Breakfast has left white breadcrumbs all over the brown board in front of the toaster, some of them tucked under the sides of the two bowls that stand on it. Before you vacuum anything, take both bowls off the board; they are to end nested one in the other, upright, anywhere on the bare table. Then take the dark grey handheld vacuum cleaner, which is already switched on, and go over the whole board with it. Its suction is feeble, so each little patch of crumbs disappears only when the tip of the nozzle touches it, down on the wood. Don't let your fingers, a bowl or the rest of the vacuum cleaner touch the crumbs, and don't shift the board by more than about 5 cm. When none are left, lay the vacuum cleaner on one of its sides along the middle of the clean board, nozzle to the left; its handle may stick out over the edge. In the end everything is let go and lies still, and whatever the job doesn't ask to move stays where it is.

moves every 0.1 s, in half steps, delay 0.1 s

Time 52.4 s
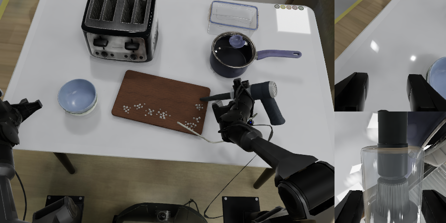C567 R571687344545551573460438568053 L393670327467567567591502542035

R521526433491512486490
R525526445489514487490
R530524456487514485490
R529506469487514487490
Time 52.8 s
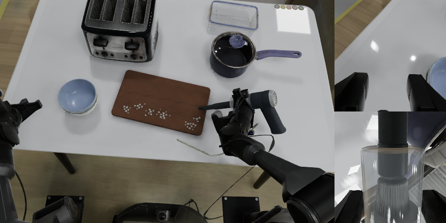C567 R570687337543551574458438567053 L393670327467567567591502542035

R527486477487514487490
R512462459494504494490
R497442440502496500490
R501466448
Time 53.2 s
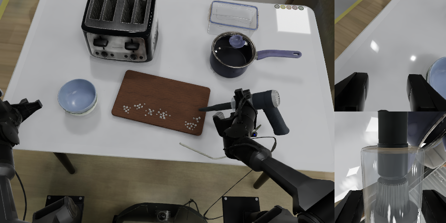C567 R568677333538550578457435562053 L393670327467567567591502542035

R514502467492506492490
R521530485485510489490
R521536489485512489490
R520536491487512489490
